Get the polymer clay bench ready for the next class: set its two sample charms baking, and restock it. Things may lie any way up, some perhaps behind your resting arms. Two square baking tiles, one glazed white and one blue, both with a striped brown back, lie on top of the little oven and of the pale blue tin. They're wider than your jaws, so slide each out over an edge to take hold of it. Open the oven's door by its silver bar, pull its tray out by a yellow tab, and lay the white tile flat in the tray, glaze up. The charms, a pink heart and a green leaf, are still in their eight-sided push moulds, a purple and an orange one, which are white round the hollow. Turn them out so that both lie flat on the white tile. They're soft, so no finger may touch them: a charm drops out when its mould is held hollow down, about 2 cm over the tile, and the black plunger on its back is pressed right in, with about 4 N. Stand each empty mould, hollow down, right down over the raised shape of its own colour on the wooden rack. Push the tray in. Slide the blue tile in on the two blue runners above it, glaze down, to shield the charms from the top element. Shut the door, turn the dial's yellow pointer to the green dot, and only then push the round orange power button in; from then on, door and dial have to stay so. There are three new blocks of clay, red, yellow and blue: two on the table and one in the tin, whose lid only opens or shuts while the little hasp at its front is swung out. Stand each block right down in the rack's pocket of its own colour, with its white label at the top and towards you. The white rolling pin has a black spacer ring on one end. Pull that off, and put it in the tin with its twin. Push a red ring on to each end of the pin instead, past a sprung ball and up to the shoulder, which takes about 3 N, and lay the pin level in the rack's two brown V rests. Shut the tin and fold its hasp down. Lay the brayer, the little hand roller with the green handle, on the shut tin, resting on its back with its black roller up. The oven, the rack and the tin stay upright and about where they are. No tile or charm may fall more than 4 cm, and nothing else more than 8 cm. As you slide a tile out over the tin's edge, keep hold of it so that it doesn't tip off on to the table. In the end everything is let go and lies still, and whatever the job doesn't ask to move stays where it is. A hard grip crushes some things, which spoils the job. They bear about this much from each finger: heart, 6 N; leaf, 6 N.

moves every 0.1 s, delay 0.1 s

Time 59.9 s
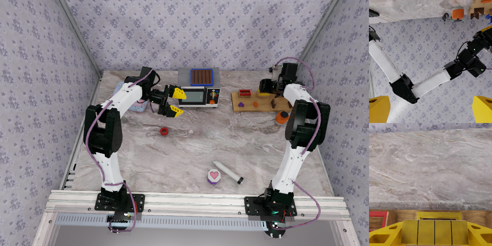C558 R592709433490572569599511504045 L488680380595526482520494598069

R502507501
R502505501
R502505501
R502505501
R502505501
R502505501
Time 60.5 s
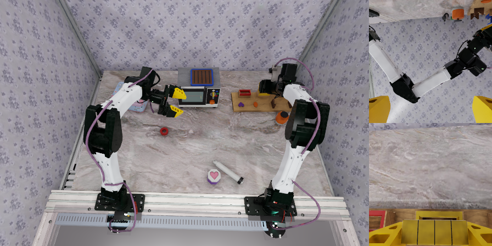C558 R593709433490572569599511504045 L488680380595526482520494598069

R502505501
R502505500
R501505499
R501504498
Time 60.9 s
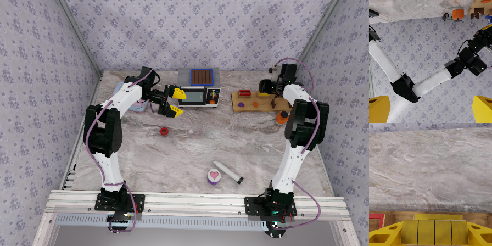C558 R593710434490571569599510504045 L488680380595526482520494598069

R500503498
hold
hold
hold
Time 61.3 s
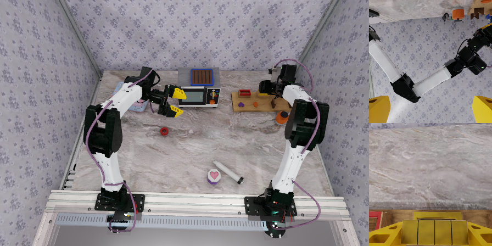C558 R593710433490572569599510503045 L488680380595526482520494598069

hold
R500501500
R500504500
R500506501499500501490
R501508501
R502507501
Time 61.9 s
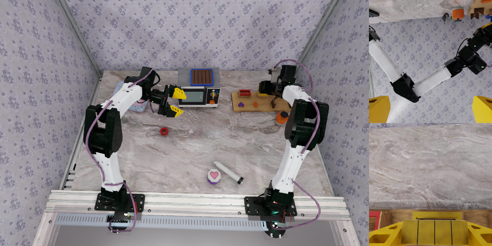C558 R593712433490572569599510503046 L488680380595526482520494598069

R504505501499501500490
R505505500
R506506500
R505507499497501501490
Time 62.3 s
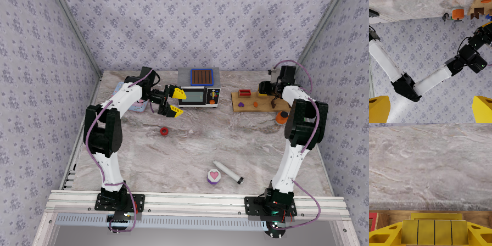C558 R593713434491572569599510503045 L488680380595526482520494598069

R505508499497501501490
R504505499
R503502499
R503501499
